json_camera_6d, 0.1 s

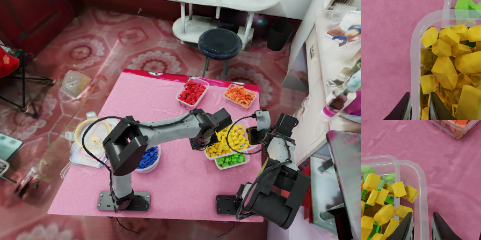R 298 44 884, -22 -19 96, 97 -14 20, 19. L 93 95 854, 10 32 94, 96 -29 0, 19. Camera 860, -2 -53 -85
{"right": {"position": [0.298, 0.044, 0.884], "rotation": [-0.099, -0.971, -0.218, 0.970, -0.143, 0.196], "gripper": 0.019}, "left": {"position": [0.093, 0.095, 0.854], "rotation": [-0.275, -0.900, 0.337, 0.956, -0.292, 0.002], "gripper": 0.019}}

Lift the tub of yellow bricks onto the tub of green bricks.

{"right": {"position": [0.299, 0.038, 0.873], "rotation": [-0.115, -0.967, -0.228, 0.969, -0.160, 0.190], "gripper": 0.052}, "left": {"position": [0.091, 0.092, 0.842], "rotation": [-0.260, -0.902, 0.344, 0.961, -0.278, -0.003], "gripper": 0.052}}
